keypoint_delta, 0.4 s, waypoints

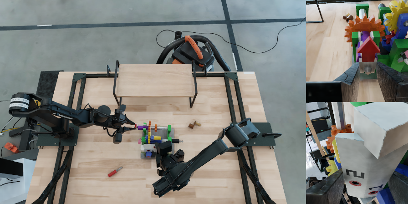R -4 927 199, -47 46 75, -2 85 -53, 48. L -116 938 310, 89 46 -4, -5 0 -100, 19. Camera 1042, -2 90 43, 100 2 0

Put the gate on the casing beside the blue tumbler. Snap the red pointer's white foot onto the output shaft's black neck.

R500500500500511493500489507 L499502500498503487499503512
